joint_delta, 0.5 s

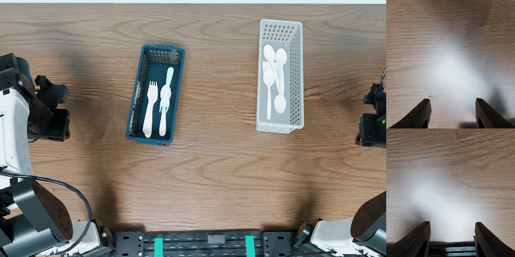R joints -29 92 78 -76 1 -24, 240 -392 158, -1 0 -100, -10 -100 0, 38. L joints 21 93 78 -76 1 27, 260 353 157, -1 -1 -100, -9 -100 1, 39. Camera 14 26 909, 33 0 -95, 0 -100 0

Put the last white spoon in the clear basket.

R501506499501499500501 L500500500500500500499
